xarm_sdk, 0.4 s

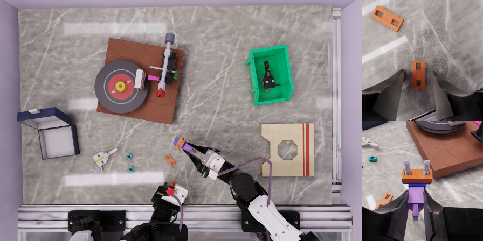R 269 -17 98, 51 85 -12, 86 -51 -2, 20. L 120 41 19, 64 -30 -71, -43 -90 -1, 44. Camera 359 1 856, 0 1 -100, 0 -100 -1
right.set_servo_cartesian([269.1, -16.5, 98.2, -172.0, -83.1, 51.4])
right.set_gripper_position(199)
left.set_servo_cartesian([120.0, 41.3, 18.8, -179.3, -45.0, -26.0])
left.set_gripper_position(434)

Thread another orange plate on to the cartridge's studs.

right.set_gripper_position(0)
left.set_servo_cartesian([120.2, 40.9, 18.8, -179.4, -45.1, -25.9])
left.set_gripper_position(0)
